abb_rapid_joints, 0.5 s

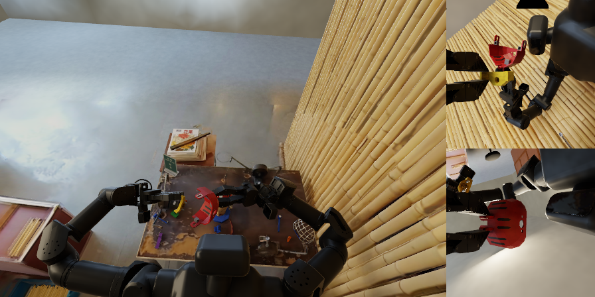R joints -66 -53 71 -107 -25 -57 20, 286 32 540, -31 90 30, 43 -15 89, 29. L joints 50 96 48 -108 -59 -37 76, 323 179 467, -14 -91 39, 59 -39 -71, 16. Camera -99 -3 1261, 66 1 -75, 5 -100 2
T_ROB_R: MoveAbsJ [-66.2,-52.7,70.8,-107.1,-24.9,-57.3,19.7], vmax, fine, tool0;
T_ROB_R: g_MoveTo 28.5;
T_ROB_L: MoveAbsJ [50.5,96.1,48.2,-108.0,-58.7,-37.1,75.6], vmax, fine, tool0;
T_ROB_L: g_MoveTo 15.5;

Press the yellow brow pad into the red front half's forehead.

T_ROB_R: g_MoveTo 0.0;
T_ROB_L: MoveAbsJ [51.3,98.3,49.9,-115.3,-51.8,-25.6,75.9], vmax, fine, tool0;
T_ROB_L: g_MoveTo 0.0;
